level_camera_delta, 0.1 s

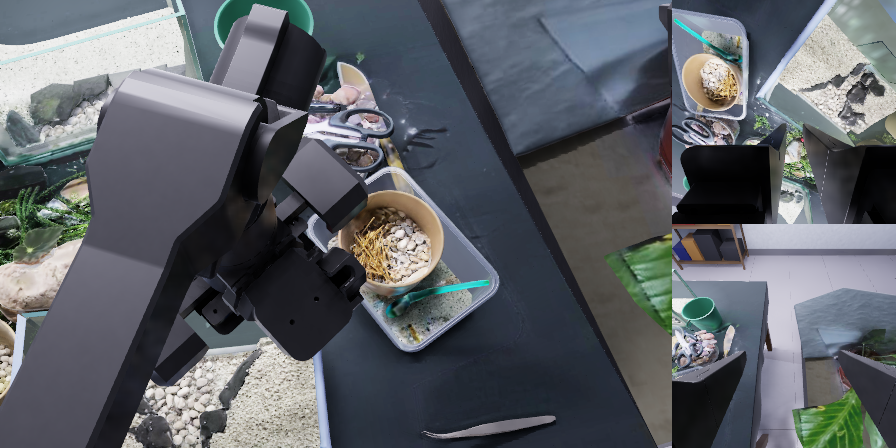R 286 437 388, -26 64 73, 94 0 34, 86. L -64 536 203, 0 99 10, -71 7 -70, 15. Camera 718, 0 91 43, 100 0 0

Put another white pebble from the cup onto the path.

R500500500500500500500 L508499507500491498500
